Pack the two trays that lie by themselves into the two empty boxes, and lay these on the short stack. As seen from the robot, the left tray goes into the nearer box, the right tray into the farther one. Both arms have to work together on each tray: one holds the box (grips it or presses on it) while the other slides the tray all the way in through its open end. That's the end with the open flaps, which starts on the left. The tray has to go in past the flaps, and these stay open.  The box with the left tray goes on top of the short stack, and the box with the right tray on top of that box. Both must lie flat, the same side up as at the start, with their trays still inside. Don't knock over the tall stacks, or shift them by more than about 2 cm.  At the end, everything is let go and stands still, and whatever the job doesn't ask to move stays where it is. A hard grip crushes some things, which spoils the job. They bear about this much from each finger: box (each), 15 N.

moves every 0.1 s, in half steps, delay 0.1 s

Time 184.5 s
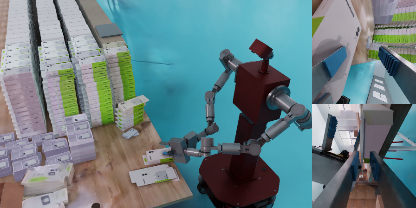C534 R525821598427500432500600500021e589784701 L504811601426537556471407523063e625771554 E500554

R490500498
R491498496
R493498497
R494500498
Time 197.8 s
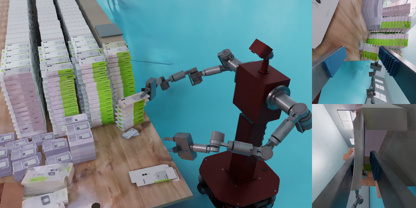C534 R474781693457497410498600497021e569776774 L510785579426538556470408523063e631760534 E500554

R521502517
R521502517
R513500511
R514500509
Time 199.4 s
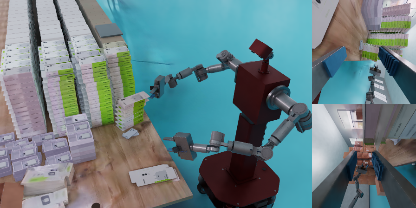C534 R488781700456497410498600498029e582777790 L510785579426538556470408523063e631760534 E500554

R507498498
R507498498
R507498498
R507498498
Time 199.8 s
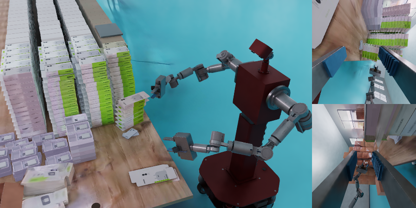C534 R490781699456497410498600497029e583777791 L510785579426538556470408523063e631760534 E500554

R507498498
R507498498
R507498498
R505498498
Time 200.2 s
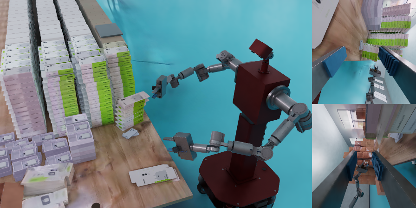C534 R492780699456497410498600497029e584777792 L510785579426538556470408523063e631760534 E500554

R505498498
R506498500
R506500500
R505500498
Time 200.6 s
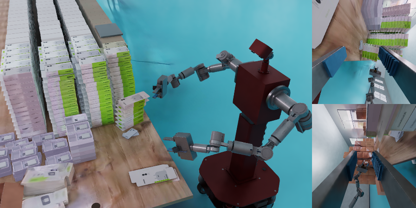C534 R493780698456497410498600497029e585777793 L510785579426538556470408523063e631760534 E500554

R505498498
hold
hold
hold
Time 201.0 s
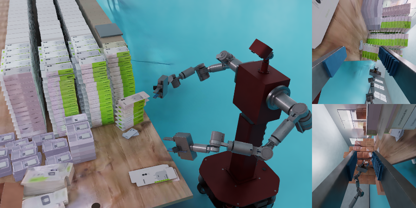C534 R494780698456497410498600497029e586777794 L510785579426538556470408523063e631760534 E500554

hold
hold
hold
hold
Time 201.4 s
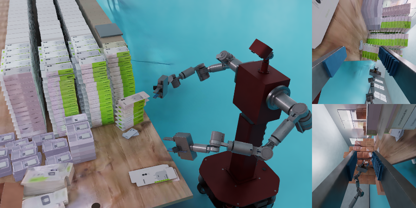C534 R494780698456497410498600497029e586777794 L510785579426538556470408523063e631760534 E500554

hold
hold
hold
hold
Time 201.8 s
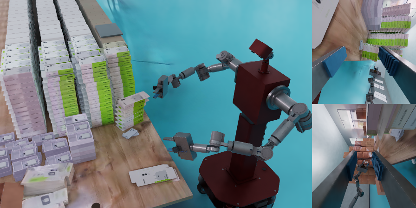C534 R494780698456497410498600497029e586777794 L510785579426538556470408523063e631760534 E500554

hold
hold
hold
hold
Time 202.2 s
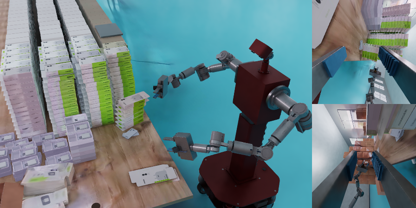C534 R494780698456497410498600497029e586777794 L510785579426538556470408523063e631760534 E500554

done
